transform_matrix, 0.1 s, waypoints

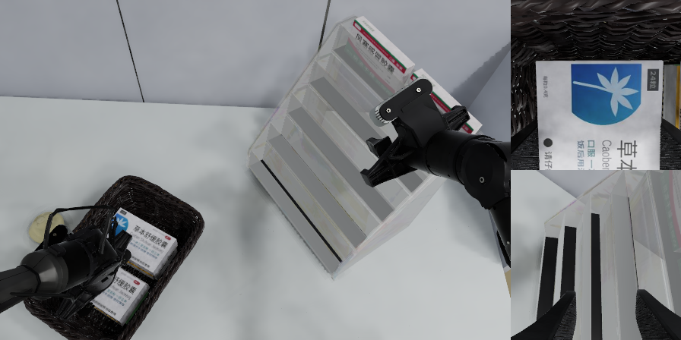R 367 -220 339, 66 25 -71, 54 -81 22, 43. L 222 240 79, 13 22 -97, 87 -50 0, 74. Camera -20 -7 897, 50 -3 -86, 1 -100 4
right matrix: 0.525 0.542 0.657 0.367 0.528 -0.812 0.248 -0.220 0.668 0.217 -0.712 0.339; gripper: 0.043
left matrix: 0.483 0.865 0.132 0.222 0.836 -0.501 0.222 0.240 0.259 0.003 -0.966 0.079; gripper: 0.074

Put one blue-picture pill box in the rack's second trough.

right matrix: 0.520 0.543 0.659 0.366 0.521 -0.813 0.259 -0.221 0.677 0.209 -0.706 0.340
left matrix: 0.481 0.866 0.140 0.222 0.836 -0.501 0.223 0.239 0.263 0.010 -0.965 0.081; gripper: 0.070
